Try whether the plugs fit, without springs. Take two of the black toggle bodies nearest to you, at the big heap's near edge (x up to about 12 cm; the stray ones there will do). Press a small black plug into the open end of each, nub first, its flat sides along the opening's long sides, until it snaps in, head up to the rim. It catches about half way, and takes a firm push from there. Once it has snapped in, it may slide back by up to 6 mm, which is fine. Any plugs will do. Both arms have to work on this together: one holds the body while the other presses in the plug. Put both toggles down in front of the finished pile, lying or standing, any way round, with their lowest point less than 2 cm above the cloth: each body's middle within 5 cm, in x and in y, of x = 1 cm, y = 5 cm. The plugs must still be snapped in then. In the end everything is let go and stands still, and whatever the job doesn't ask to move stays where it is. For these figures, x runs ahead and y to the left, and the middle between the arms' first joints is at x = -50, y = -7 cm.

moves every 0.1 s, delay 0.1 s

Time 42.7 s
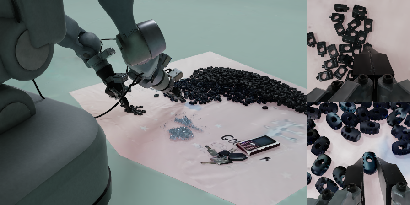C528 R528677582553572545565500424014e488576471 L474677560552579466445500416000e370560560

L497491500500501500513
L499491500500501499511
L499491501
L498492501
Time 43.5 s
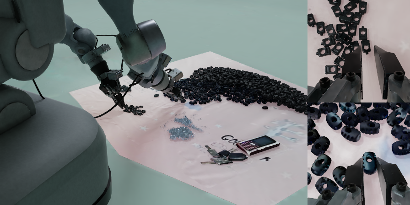C528 R528677582553572545565500424014e488576471 L468674563550580467445500416013e365558562

L505495498
L505495498
L505495498
L504496498
L503497499
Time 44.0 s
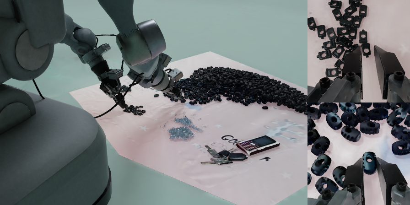C528 R528677582554572545565500424014e488576471 L469674562551579466445500416013e365558562

L502498500
hold
hold
hold
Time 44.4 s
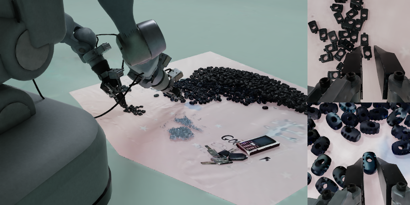C528 R528677582554572545565500424014e488576471 L470673562551579466445500416013e365558562

hold
L503503498
L505505497
L505507497500501500500
L499508501
L498508502
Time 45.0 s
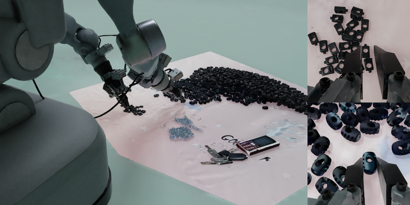C528 R528677582554572545565500424014e488576471 L473673561552578465444501417013e367559561

L500509501
L502509499500501501500
L500507500
L497506503
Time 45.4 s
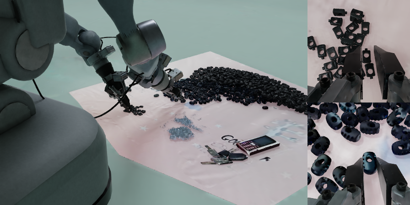C528 R528677582554572545565500424014e488576471 L474675560552578464443500418013e370560561

L496504504
L496504503
L497503502
L497503502
L497503502
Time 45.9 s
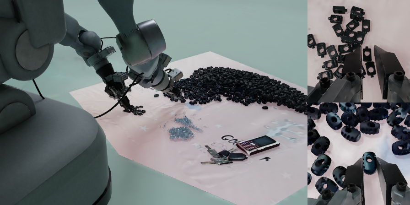C528 R528677582554572545565500424014e488576471 L474676560551578465443500418013e370560560

L498502501
hold
hold
hold
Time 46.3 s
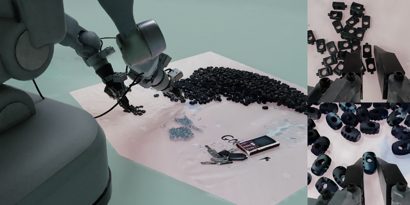C528 R528677582554572545565500424014e488576471 L473676560551579465443500418013e371560560

L500502500
L500504500
L499505501
L498505501
L496503501
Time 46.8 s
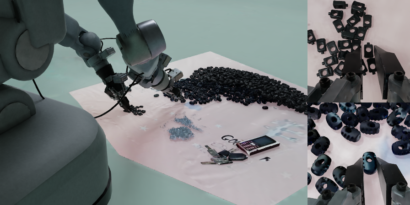C528 R528677582554572545565500424014e488576471 L474677561551579465443500418013e371560560

L495502501
L496502501
L497502500
L498502500
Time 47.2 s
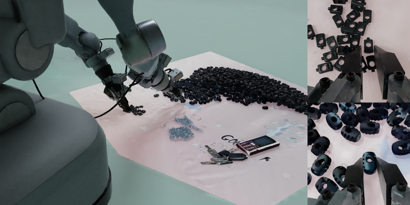C528 R528677582554572545565500424014e488576471 L473678561551578465443500418013e371560560

L498502500
L498502500
L498502500
L498502500
L498501500
L498501500
L498502500
L499502500
L498501500
L498501500
L499501500
L499501500
L498501500
L497501501
L497501501
L497502501
L497502501500500501488
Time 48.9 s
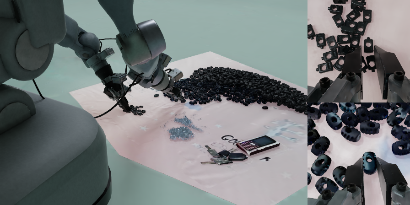C528 R528677582554572545565500424014e488576471 L473678561551578465443500418013e371560560

L497502501500500501488
L498501501501500500493
L498501501501500500493
L498501501500500500493
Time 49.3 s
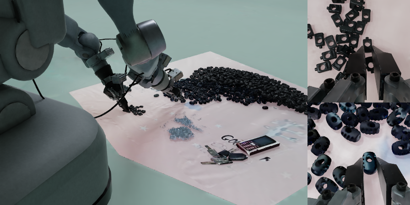C528 R528677582554572545565500424014e488576471 L473678561551578465443500418008e371560560

L498501501
L498501501
hold
hold
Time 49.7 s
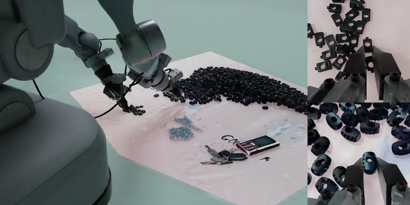C528 R528677582554572545565500424014e488576470 L472678561551578465443500418008e371560560

R500493500 L501494499
R500486500 L502487498
R498485500501491499490 L504484499501500499493
R496487499501484497490 L509483498502501496493
R491491495500481496490 L511483499502501496493
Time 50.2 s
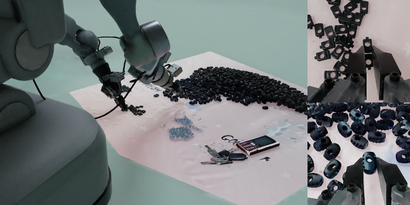C528 R527672583551571549570499429014e492576466 L470676562550580466444500417008e368559561

R481492498500480497490e526492475 L508484502502500496493
R478493498500479497490e525491479 L509484505502500496493
R479495497499479496490 L509485506502501496493
R479496498500480497490 L510486507502501496493
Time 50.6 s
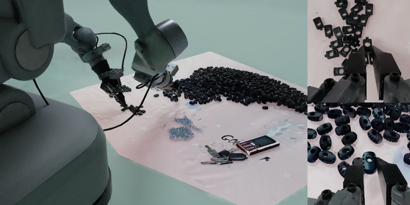C528 R521669582539568562587495451014e502573457 L470673565551580469444504417008e364558562

R478498498500480497490 L510487509502500495493
R481498498500480496490 L509488509502500495493
R481498498500480496490 L509489509502500496493
R481498498500480497490 L510489508502500496493
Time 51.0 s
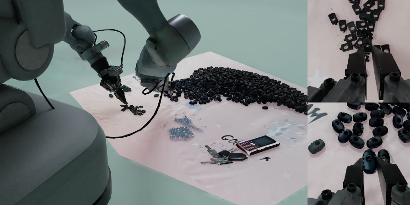C528 R512668582523566571597491478014e509569453 L470672569554580472445509417008e363557563

R481499498500480497490 L511489509502500496493
R482499499500480496490 L509490509502501496493
R482500499500481496490 L510490510503500496493
R483500498500481496490 L508492514503499496493
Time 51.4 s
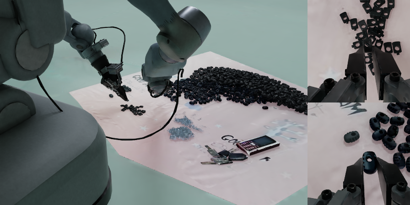C528 R503667581504565576599486506014e515565452 L471670572556579475445513418008e362556564

R483501498500481496490 L507493512502500496493
R484501498499480496490 L508493512502500496493
R484501499499480496490 L508494513503499497493
R486500500500481496490e504495509 L509493513502500497493
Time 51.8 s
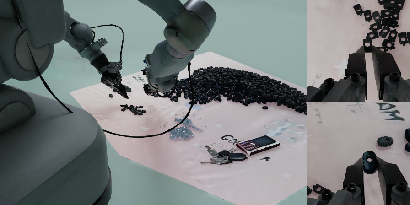C528 R494667581486566574592481534014e518562456 L471670577558579478446518418008e362556564

R484502500500481496490e502497511 L508494513502500497493
R482502502500482497490 L508494514503499496493
R483500503500482497490 L509494511502499496493
R491501501500489497490 L507495506
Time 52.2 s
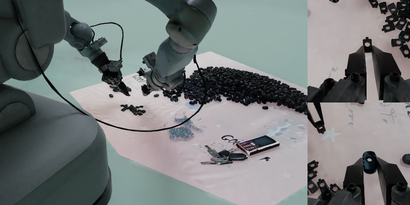C528 R487668581469566568578477558014e519560461 L471670582560578482447522418008e363555564

R494501502500491498490 L507496506501500498493
R491501501500490498490 L510494505501500497493
R492500503500490498490 L510494505501500497493
R493501502500492498490 L509494505
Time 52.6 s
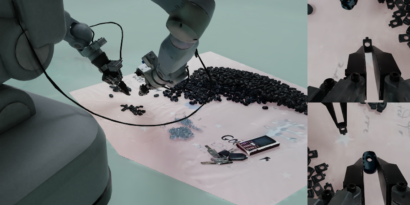C528 R483668582462567563568474568014e519558466 L472670584561577483447524418008e363556564

R496501501500495499490 L508494504
R496501501500493499490 L510493502501500497493
R495501501499489498490 L510494502502500497493
R495500503500488497490 L511494500501500497493
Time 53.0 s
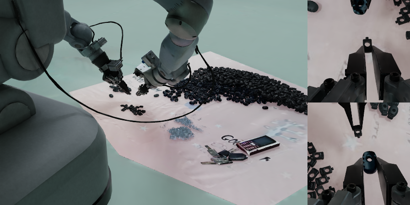C528 R480668582456568559560473575014e519558470 L472670587562577485448526419008e364556564

R498500503500492498490 L510494497
R501502500499497499490 L509494497
R501501499 L507494498
L507495499
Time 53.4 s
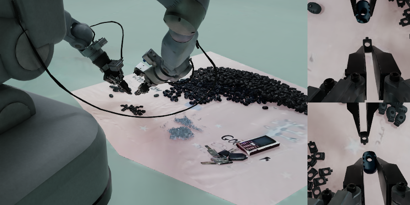C528 R479668583452569555552472581014e518557474 L473670587562577485448527419008e364556564

L507495499
L507495499
L505495499
L504497499
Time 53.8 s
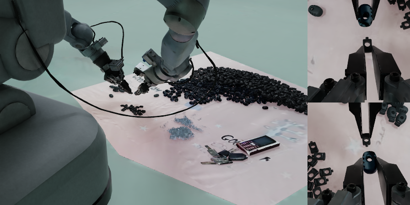C528 R479668583452569555552472581014e518557474 L474670586563576485448527419008e364556564

L503497499
L503498499
L502498499
L502498499
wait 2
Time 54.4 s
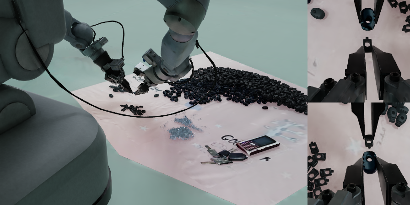C528 R479668583452569554552472581014e518557474 L475669586563576485448527419008e364556564

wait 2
L501499498500501500493
L503498496500502501493
L504498496
L505499496
L503501496
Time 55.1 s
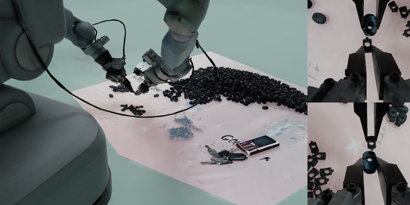C528 R479668583452569554552472581014e518557474 L476668586563576484447527419008e365555565

L502502496
L502501496
L503501496
L504501496
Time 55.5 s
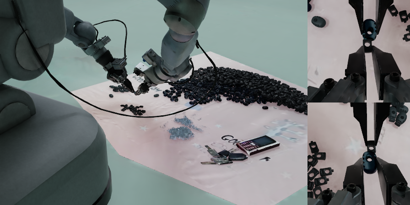C528 R479668583452569554552472581014e518557474 L477668585563576484447527419008e366556565

L504501495
L503501496
L503501496
R498499501 L502501496
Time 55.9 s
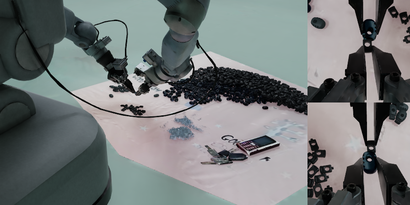C528 R480668583452569554552472581014e518557474 L478668584562577484447527419008e366556564

R498499501 L502500496
R498499501 L502500496
R498499501 L502500496
R499499501 L502500497
R499499501 L502500497
R499499501 L502500497
R499499502 L502500498
R499499502 L502500498
R498499502 L501500498
R497499502
R497498502
R497498502 L497500501
R497499502 L494500502
R497499502 L491501503
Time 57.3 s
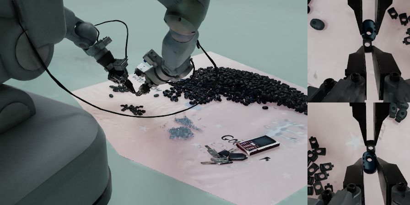C528 R480668582452569554552473581014e518557474 L478668584563576484447527420008e366556564

L493501503
L495501502
R503500499 L497501502
R504501498 L498502502
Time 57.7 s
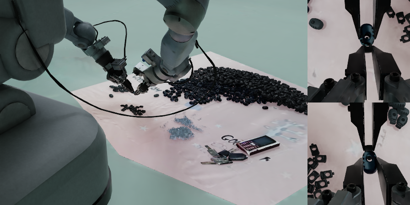C528 R478668583452569554552472581014e518557474 L477668584563576483446527420008e366556564

R504501499 L499502502
R503501499 L499502501
R502501499 L500502501
R502501499 L501502500
